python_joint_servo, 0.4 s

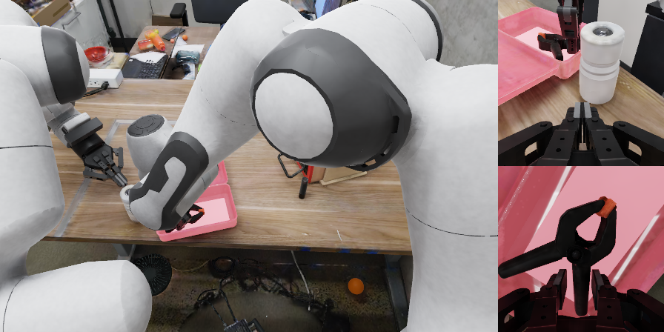R joints 43 31 9 -122 -11 152 56, 344 209 27, 1 1 -100, -65 -76 -1, 25. L joints 17 47 13 -93 -29 83 124, 446 374 61, -50 -68 -53, -81 59 0, 1. Camera -100 5 734, 67 2 -74, 3 -100 0
right.servo_j([0.753, 0.536, 0.163, -2.124, -0.190, 2.657, 0.984])
right.gripper.move(0.025)
left.servo_j([0.298, 0.820, 0.218, -1.631, -0.502, 1.441, 2.156])
left.gripper.move(0.001)

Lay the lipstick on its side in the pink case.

right.servo_j([0.724, 0.392, 0.198, -2.171, -0.154, 2.559, 0.950])
right.gripper.move(0.028)
left.gripper.move(0.000)
